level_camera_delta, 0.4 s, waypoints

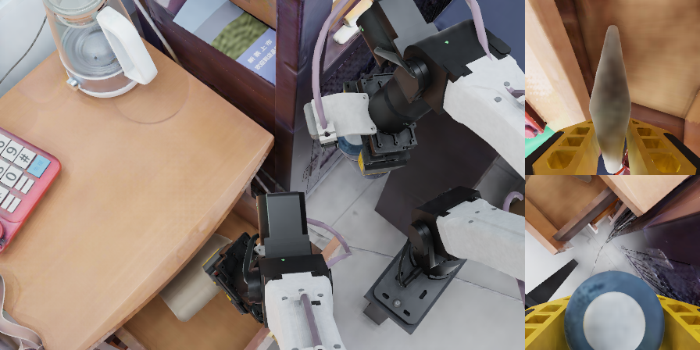R 132 732 363, -26 96 10, -20 -16 97, 63. L -55 829 191, -50 84 21, 60 51 -62, 21. Camera 833, 0 92 38, 100 0 0

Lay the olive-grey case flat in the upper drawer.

R500500500500500500459 L491538518518488520479
